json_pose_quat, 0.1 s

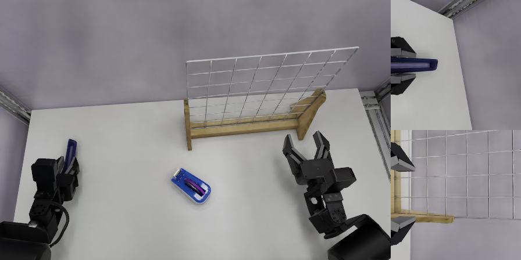R 380 -273 139, 100 0 -9, 0 -100 0, 70. L 411 377 42, 83 1 -56, -11 -98 -18, 27. Camera 161 35 816, 37 -4 -93, -12 -99 0
{"right": {"position": [0.380, -0.273, 0.139], "rotation": [0.000, 0.737, -0.001, 0.676], "gripper": 0.070}, "left": {"position": [0.411, 0.377, 0.042], "rotation": [0.054, -0.879, 0.094, -0.465], "gripper": 0.027}}

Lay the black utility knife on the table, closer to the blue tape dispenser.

{"left": {"position": [0.402, 0.354, 0.028], "rotation": [0.049, -0.880, 0.094, -0.463], "gripper": 0.000}}
